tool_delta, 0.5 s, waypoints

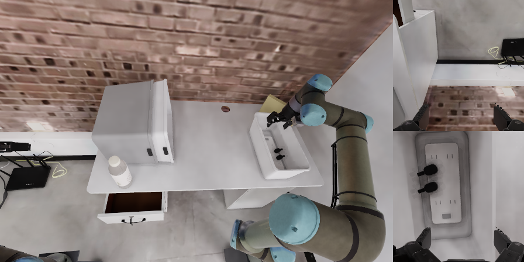R 500 661 563, -3 99 10, -100 -3 -2, 87. L -568 622 328, -4 87 49, -100 1 -10, 88. Camera 850, 11 80 60, 99 -13 0

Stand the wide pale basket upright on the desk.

R377675510466453530501
